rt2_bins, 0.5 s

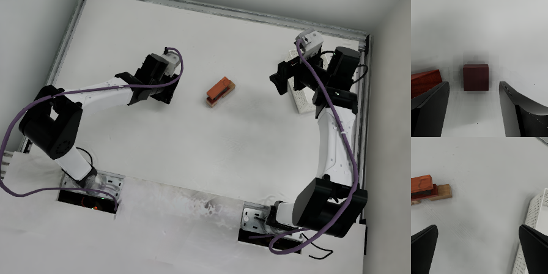R 423 -229 234, 62 61 -48, 69 -72 -2, 86. L 362 144 45, 54 -15 -83, -27 -96 0, 51. Camera -31 -84 998, 26 5 -96, 21 -98 0

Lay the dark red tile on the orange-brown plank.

0 128 128 128 128 128 128 0 128 128 122 129 128 129 103
